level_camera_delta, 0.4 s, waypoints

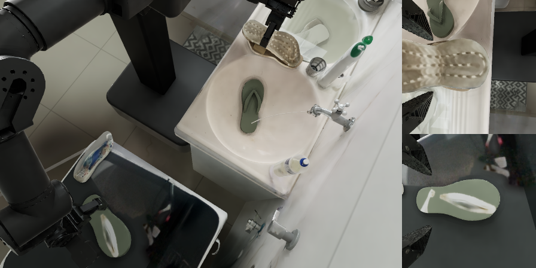R -323 884 -35, 5 100 0, -72 3 -70, 94. L 280 955 658, -1 100 1, 49 -1 87, 95. Camera 996, 1 96 26, 100 -1 0

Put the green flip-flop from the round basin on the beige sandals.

R500500500500500500501 L502404498500500500500
